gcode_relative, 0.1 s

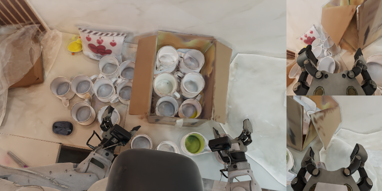R 352 -270 158, 95 25 -18, 31 -76 58, 120. L 315 107 139, 94 -29 -18, -34 -85 -40, 120. Camera 180 18 1228, 20 3 -98, 17 -99 0

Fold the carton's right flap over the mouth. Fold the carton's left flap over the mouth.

T1 G91 G1 X4.4 Y0.6 Z0.0 A0.0 B0.0 C0.0 S120.6
T2 G91 G1 X7.6 Y-0.8 Z1.3 A0.0 B-0.2 C-0.4 S120.6
